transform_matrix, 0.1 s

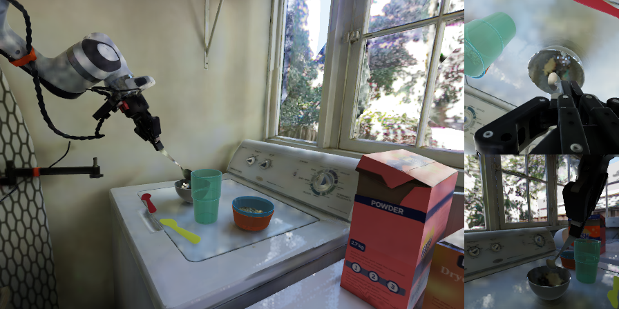R 480 235 197, 45 -21 -87, -19 93 -32, 2. Camera 268 -498 301, 55 82 -16, 83 -55 5
matrix: -0.870 -0.194 0.453 0.480 -0.313 0.927 -0.206 0.235 -0.380 -0.321 -0.868 0.197; gripper: 0.002

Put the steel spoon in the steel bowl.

matrix: -0.842 -0.203 0.499 0.477 -0.339 0.920 -0.198 0.237 -0.419 -0.336 -0.843 0.198; gripper: 0.000
